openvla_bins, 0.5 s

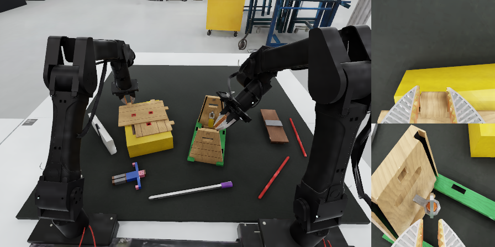R 107 7 652, -66 69 30, -30 -61 73, 10. L -243 -95 859, -3 63 78, 97 -16 16, 20. Camera 563, 0 -76 -65

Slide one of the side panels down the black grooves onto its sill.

128 128 128 128 128 128 29 126 125 137 131 126 127 43
